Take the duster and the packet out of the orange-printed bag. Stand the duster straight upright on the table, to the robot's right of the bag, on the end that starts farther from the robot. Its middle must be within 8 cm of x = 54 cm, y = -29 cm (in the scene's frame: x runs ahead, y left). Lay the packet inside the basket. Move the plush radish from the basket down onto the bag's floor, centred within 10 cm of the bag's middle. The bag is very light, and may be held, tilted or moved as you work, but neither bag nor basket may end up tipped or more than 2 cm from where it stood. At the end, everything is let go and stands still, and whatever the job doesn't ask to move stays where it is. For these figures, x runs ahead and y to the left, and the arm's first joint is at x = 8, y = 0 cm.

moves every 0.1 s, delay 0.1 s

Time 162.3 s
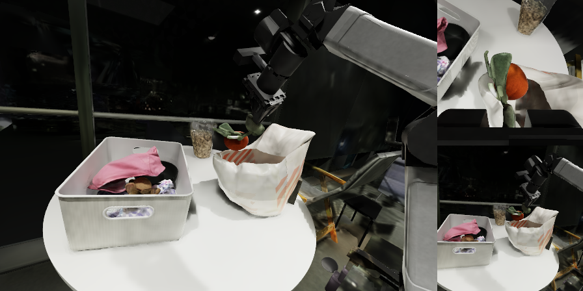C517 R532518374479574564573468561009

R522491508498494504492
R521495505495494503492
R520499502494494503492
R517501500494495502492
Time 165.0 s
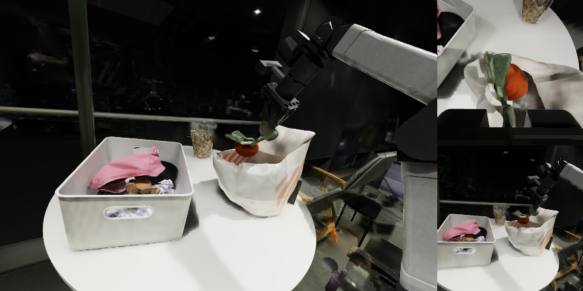C517 R546522382472581551570481568009

R510523505494497494492
R512523505495496491492
R513522505496494489492
R514521506497492487492
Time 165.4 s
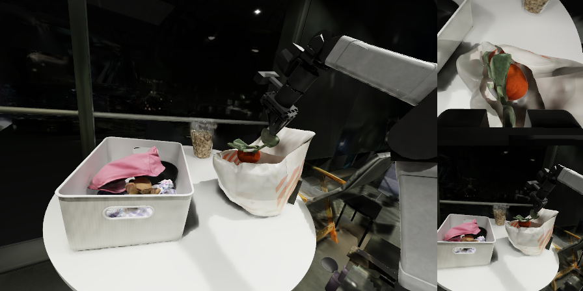C517 R549527384475585547568481571009

R514521506498490485492
R514521507498489483492
R512520509499489483492
R510519512500490484492
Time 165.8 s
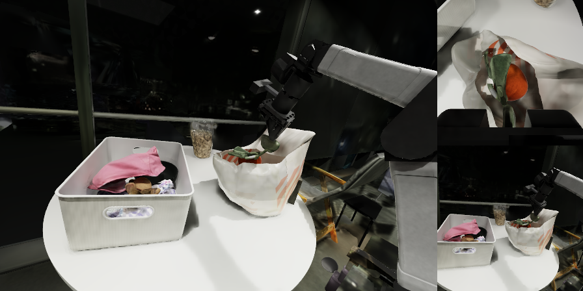C517 R551532386479588543558476578009

R507518513499493487492
R504517514499496490492
R502516515499503494492
R502513515500509497492
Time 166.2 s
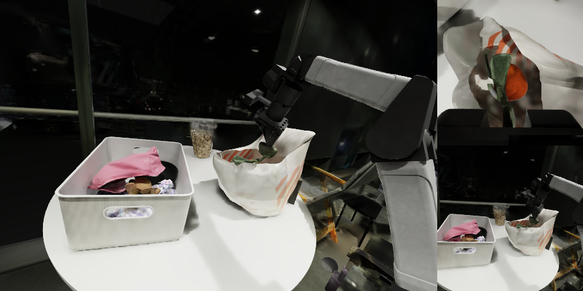C517 R551539390484591538549474583009

R503511513501517500492
R504510513501525503492
R504510513501531504492
R503511514502536505492
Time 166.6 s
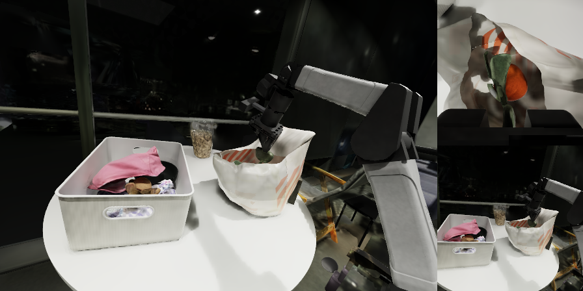C517 R550545393488592537559477578009

R504512511502539505492
R504513508502541505492
R504513508503542505492
R504514508504544504492
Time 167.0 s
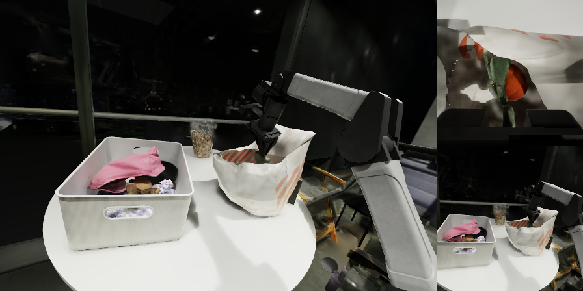C517 R550550395495592538582481555009

R503515507504544504492
R502516507505543504492
R500517505504540504492
R498517504504536504492
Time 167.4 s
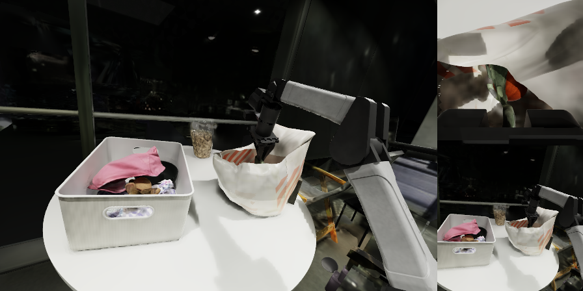C517 R549555397505592539597486520009

R496519503502531503492
R495521502501527503492
R496521501500521501492
R497517500500517500492
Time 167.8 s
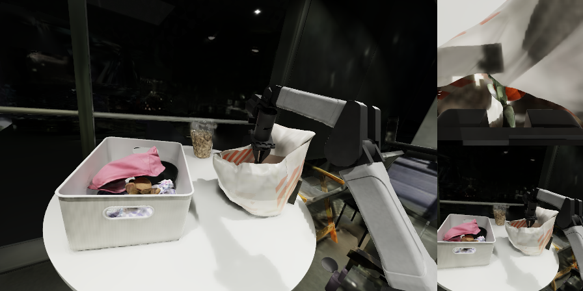C517 R548560398511592537599491493009

R500512500500512499492
R502509500500508498492
R503507499500506497492
R503505499501504496492
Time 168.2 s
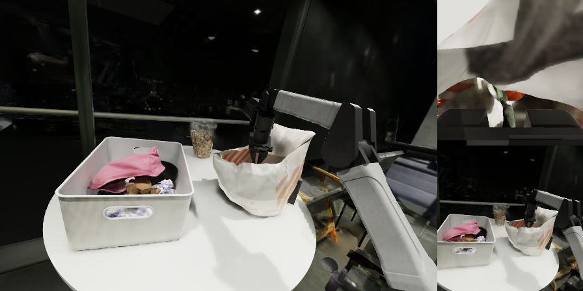C517 R547563398512593535599494484009

R503505499501504496492
R504505499500503496492
R503504499500502497492
R501503499
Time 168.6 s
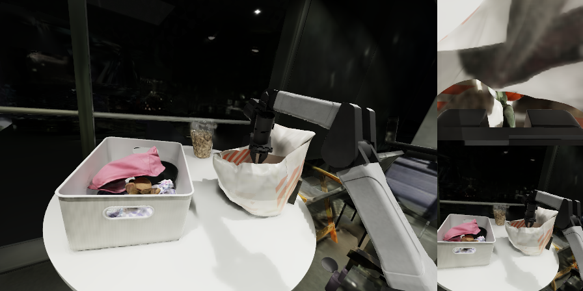C517 R547563399514592536598493481009

R500504498
R499503498
R499502499
hold
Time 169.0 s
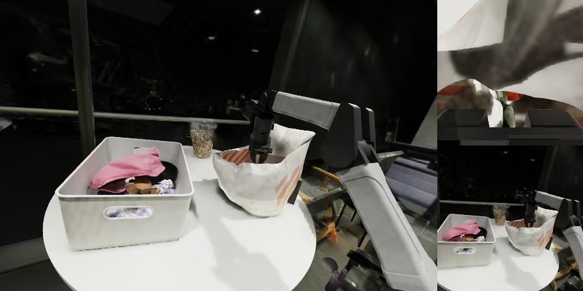C517 R548564398516592535598490480009

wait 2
R495502498
R492504497
R488504495
R485504493
R483504492
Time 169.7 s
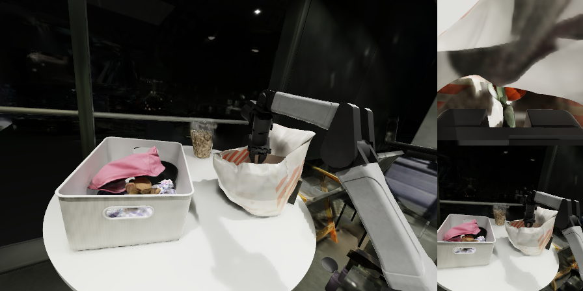C517 R546564397517592536598490481009

R483504492
R484504493
R485503494
R489501495
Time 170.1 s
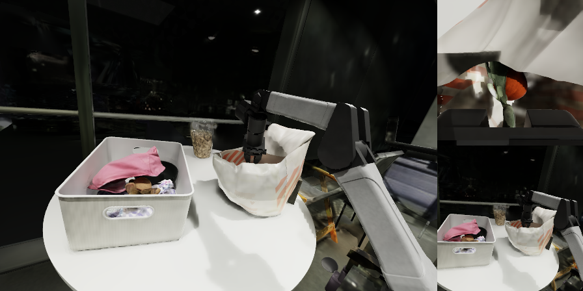C517 R542565395517592536598489481009

R491500497
R494499497
R495499498
R494499498
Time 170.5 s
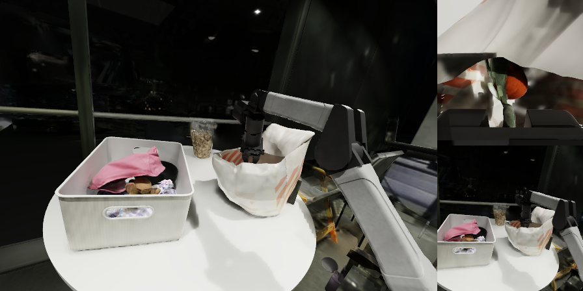C517 R541565395518591536597489481009

R495499498
R495499498
R495499498
R496499499
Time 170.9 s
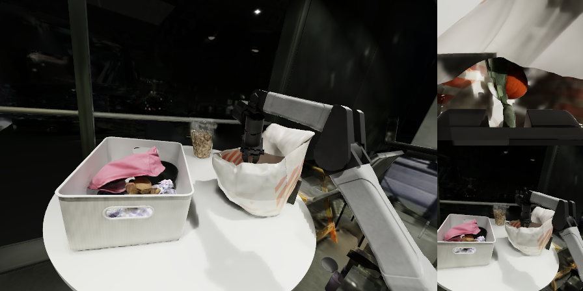C517 R541565395518592536597489480009

R496499499
R497499499
R498499499
hold
